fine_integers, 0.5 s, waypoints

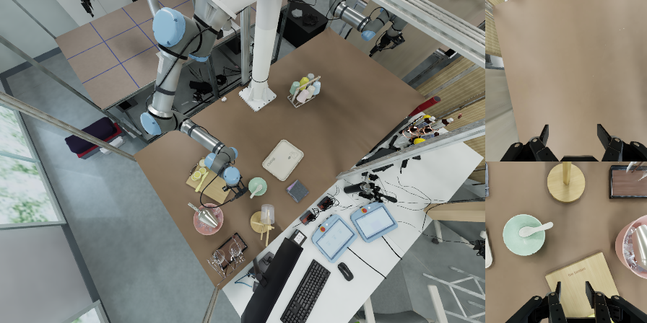R 533 -718 195, -4 -5 -100, -2 -100 5, 47. L 447 815 275, -3 15 -99, -20 -97 -14, 88. Camera 701 -768 1222, -23 19 -95, 64 77 0
53306,-71822,19504,30951,-262,-601,4712,44688,81504,27535,-29759,2932,693,8820

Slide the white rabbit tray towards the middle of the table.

60250,-50330,13225,31204,2187,-94,4547,44688,81504,27535,-29759,2933,693,8820
